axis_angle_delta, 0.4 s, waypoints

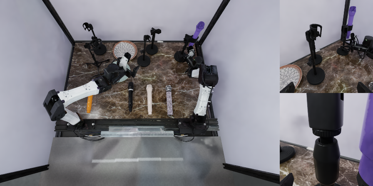R 589 -379 87, 90 43 0, 43 -90 -1, 93. L 337 19 300, 75 -63 -18, -65 -76 -1, 92. Camera -144 -14 1034, 35 -1 -94, -1 -100 1

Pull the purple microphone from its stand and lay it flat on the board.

right position: 0.0 0.0 -0.3; rotation: 0.12 0.91 -0.40 0.7; gripper: 9.3
left position: 0.0 0.0 0.0; rotation: 0.80 0.60 -0.01 0.1; gripper: 9.3
